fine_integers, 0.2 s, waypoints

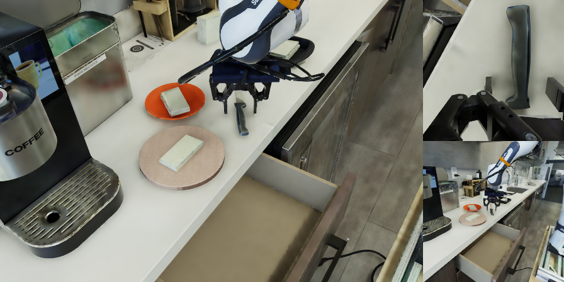R 517 -12 210, 0 -1 -100, 82 58 -1, 66. Camera 108 590 790, 47 -56 -68, -79 -61 -5
51723,-1183,21011,14441,27878,-127,6599

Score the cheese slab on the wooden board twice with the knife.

51723,-1183,21011,14447,27874,-115,2622
